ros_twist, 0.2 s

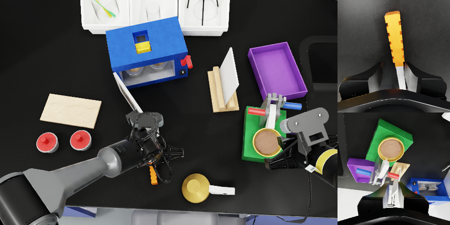R 232 -208 193, 58 22 -78, -36 93 0, 16. L 241 99 22, 22 -1 -98, -3 100 -2, 35. Camera 0 3 845, 41 7 -91, 5 -100 -5

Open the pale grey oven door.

right_twist: {linear: {x: 0.000, y: 0.000, z: 0.000}, angular: {x: 0.00, y: 0.00, z: 0.00}}
right_gripper: {position: 0.016}
left_twist: {linear: {x: 0.146, y: 0.002, z: 0.013}, angular: {x: 0.00, y: -0.02, z: 0.02}}
left_gripper: {position: 0.034}
